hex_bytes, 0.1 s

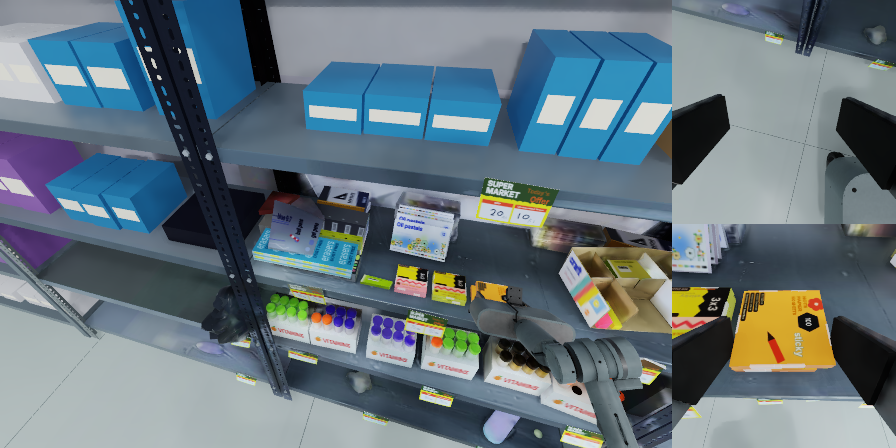R 359 635 432, 20 63 75, 97 0 -26, 77. L -398 957 172, 1 90 43, 100 1 -4, 88. Base. Camera 680, -2 67 75, 100 2 0

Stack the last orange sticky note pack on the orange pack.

80C7FC8038008008002E9800800800800800800012800800803
